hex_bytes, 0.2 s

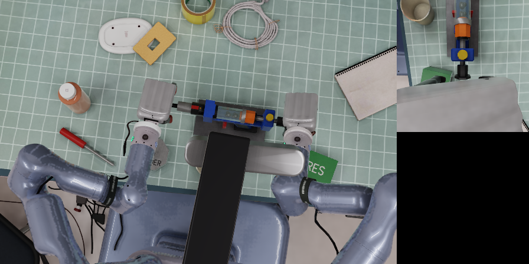R 226 1216 258, -17 99 3, 16 0 99, 59, tips -14 55 149, -28 127 147, -27 76 81, -46 82 80, -63 89 75. L -69 1224 296, 40 91 11, 16 -19 97, 53, tips 14 57 145, 28 126 144, 26 80 79, 43 82 74, 61 89 69. Camera 1386, 0 98 18, 100 0 0

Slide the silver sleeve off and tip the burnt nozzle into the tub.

8008008007F87FD80774C8008008008008008008008008008008008008008008007747F884A8318007F0807800800800800800800800800800800800800800800800
